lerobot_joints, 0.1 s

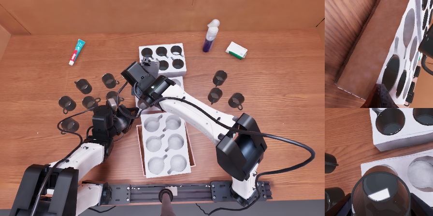R joints 46 118 97 -37 17 48, 396 91 135, 56 17 -81, -5 -97 -23, 50. L joints -8 84 18 29 27 -71, 313 131 67, 65 -54 -53, 40 -35 85, 0. Camera 64 30 795, 33 -1 -94, -2 -100 0
{"right_j1.pos": 46.5, "right_j2.pos": 117.9, "right_j3.pos": 97.0, "right_j4.pos": -36.8, "right_j5.pos": 16.6, "right_j6.pos": 48.1, "right_grip.pos": 55, "left_j1.pos": -7.8, "left_j2.pos": 83.9, "left_j3.pos": 18.0, "left_j4.pos": 29.3, "left_j5.pos": 26.6, "left_j6.pos": -71.2, "left_grip.pos": 0}

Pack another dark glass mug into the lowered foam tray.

{"right_j1.pos": 46.6, "right_j2.pos": 120.6, "right_j3.pos": 99.9, "right_j4.pos": -38.2, "right_j5.pos": 18.1, "right_j6.pos": 48.5, "right_grip.pos": 41, "left_j1.pos": -7.8, "left_j2.pos": 84.1, "left_j3.pos": 18.2, "left_j4.pos": 27.6, "left_j5.pos": 26.2, "left_j6.pos": -71.2, "left_grip.pos": 0}
